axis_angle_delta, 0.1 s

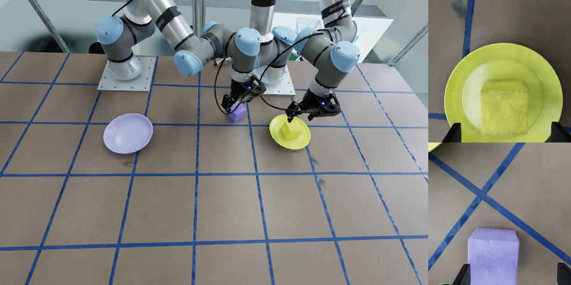R 272 161 86, -1 0 -100, 62 -78 -1, 87. L 351 414 108, 0 0 -100, 12 -99 0, 87. Camera 814 22 708, -50 6 -86, 2 100 6

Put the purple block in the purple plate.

right position: -1.8 1.7 0.0; rotation: -0.03 -0.76 0.65 1.3; gripper: 8.8
left position: 0.0 0.0 0.0; gripper: 8.8
